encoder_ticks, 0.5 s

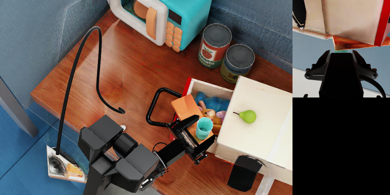R joints -1 22 63 -166 89 -2, 313 -45 143, 96 -27 8, 27 96 -1, 45. Camera 28 -131 915, 32 26 -91, 63 -77 0
2034,2302,2761,164,3066,2028,45

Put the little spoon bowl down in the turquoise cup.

2063,2261,2833,184,3097,2036,44
